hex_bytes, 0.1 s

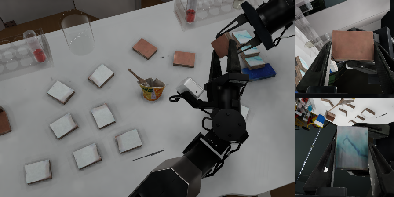R 171 561 406, -78 59 -22, 51 39 -77, 40. L 161 568 389, 0 -25 97, 30 -92 -24, 56. Camera 741, 0 90 44, 100 0 0

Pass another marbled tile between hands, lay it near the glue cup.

8008008008008008005448038048018047F981AD86
